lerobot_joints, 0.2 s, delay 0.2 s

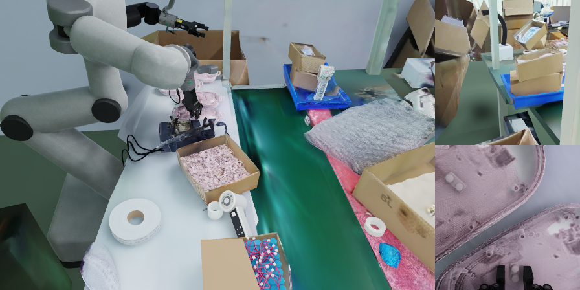R joints 81 33 -112 -111 126 40 -52, 313 -59 20, 14 10 -99, 69 -72 2, 19. L joints 31 17 -38 -112 -22 14 -43, 376 397 163, 93 -26 -24, -27 -96 -1, 69. Camera 316 -1130 777, 6 76 -65, 100 -8 0
{"right_j1.pos": 81.2, "right_j2.pos": 33.4, "right_j3.pos": -112.0, "right_j4.pos": -111.1, "right_j5.pos": 126.0, "right_j6.pos": 39.9, "right_j7.pos": -52.0, "right_grip.pos": 27, "left_j1.pos": 31.5, "left_j2.pos": 17.5, "left_j3.pos": -38.4, "left_j4.pos": -112.0, "left_j5.pos": -22.4, "left_j6.pos": 13.7, "left_j7.pos": -43.5, "left_grip.pos": 100}

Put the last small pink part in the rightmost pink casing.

{"right_j1.pos": 87.8, "right_j2.pos": 37.7, "right_j3.pos": -108.8, "right_j4.pos": -117.8, "right_j5.pos": 133.6, "right_j6.pos": 42.4, "right_j7.pos": -55.3, "right_grip.pos": 33, "left_j1.pos": 31.5, "left_j2.pos": 17.5, "left_j3.pos": -38.4, "left_j4.pos": -112.0, "left_j5.pos": -22.4, "left_j6.pos": 13.7, "left_j7.pos": -43.5, "left_grip.pos": 100}
